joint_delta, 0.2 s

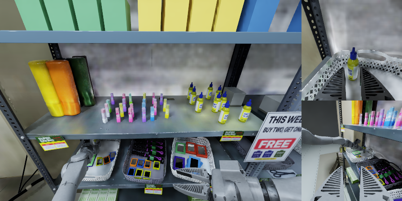R joints -95 -34 25 -138 23 -18 62, 330 -85 279, 35 87 -36, 93 -37 0, 49. L joints 39 6 -15 -69 -2 20 -2, 726 433 52, 85 21 -49, 24 -97 0, 45. Base. Camera 54 23 749, 89 0 -45, 0 -100 0

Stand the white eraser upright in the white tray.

R500500500500500500500501 L577500495361489559476501 B500500500
